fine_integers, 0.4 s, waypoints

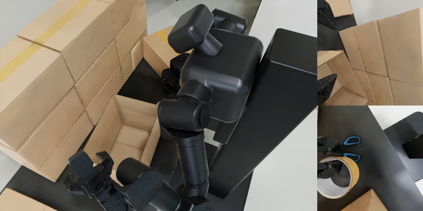R 186 -113 125, -1 -1 -100, 47 88 -2, 7. L 272 443 466, 75 -31 -58, -38 -92 0, 95. Camera -87 583 1229, 25 -50 -83, -90 -43 -1
18601,-11291,12462,-7597,-30406,238,658,27199,44260,46617,25914,-5149,13318,9460

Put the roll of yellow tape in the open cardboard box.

19018,-11377,13319,-7634,-30491,124,0,27199,44260,46617,25914,-5149,13318,9460
